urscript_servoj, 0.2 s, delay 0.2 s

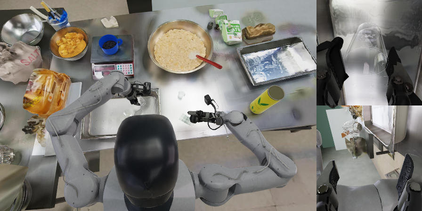R joints -32 -7 11 -99 65 -19 52, 364 -223 177, 24 94 -26, -5 -25 -97, 81. L joints -5 -60 1 -77 7 -45 -62, 477 74 170, -1 -35 -94, -100 1 1, 52. Camera 29 -46 1209, 36 0 -93, -4 -100 -2
servoj([-0.5568, -0.1152, 0.1994, -1.7320, 1.1324, -0.3289, 0.9048]) # right
rq_move(83) # right
servoj([-0.0859, -1.0390, 0.0221, -1.3493, 0.1198, -0.7774, -1.0809]) # left
rq_move(146) # left

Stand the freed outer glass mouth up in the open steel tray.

servoj([-0.4830, -0.0431, 0.2472, -1.7016, 0.9442, -0.1679, 0.9772]) # right
servoj([-0.1216, -1.2743, 0.1300, -1.0824, 0.1136, -0.8005, -1.2753]) # left
rq_move(232) # left
